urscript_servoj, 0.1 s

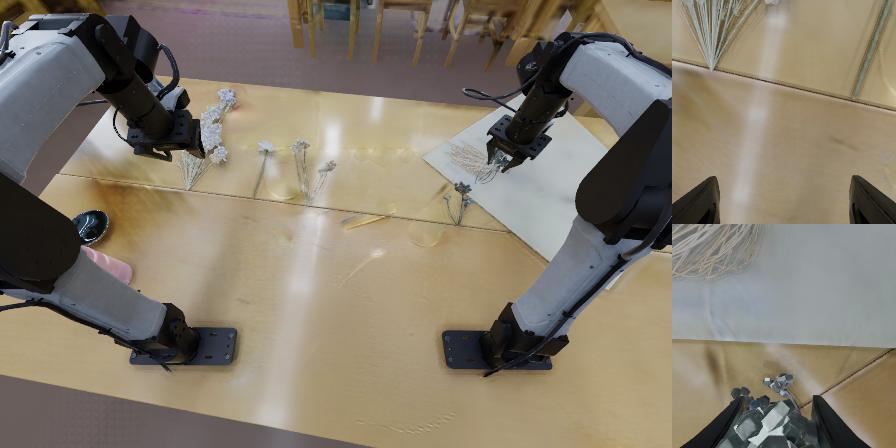R joints -7 115 102 -76 3 39, 382 -362 128, 0 -5 -100, -72 -69 3, 32. L joints 1 99 94 -76 -1 -4, 351 321 188, 16 2 -99, 10 -100 0, 65. Camera -32 2 617, 46 1 -89, 1 -100 -1
servoj([-0.1152, 2.0063, 1.7779, -1.3350, 0.0475, 0.6888]) # right
rq_move(171) # right
servoj([0.0214, 1.7299, 1.6409, -1.3185, -0.0157, -0.0731]) # left
rq_move(85) # left

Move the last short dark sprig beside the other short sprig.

servoj([-0.0307, 1.9624, 1.7430, -1.3135, 0.0341, 0.5804]) # right
rq_move(255) # right
rq_move(84) # left
